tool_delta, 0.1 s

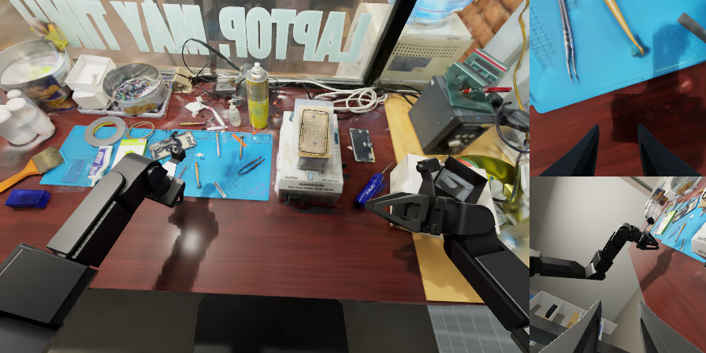R 212 418 172, -99 -6 11, 0 87 50, 35. L -245 580 264, 5 100 9, 93 -1 -37, 37. Base. Camera 630, 0 87 49, 100 0 0

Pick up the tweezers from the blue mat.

R500500500500500500501 L500500500500500500499 B510501500
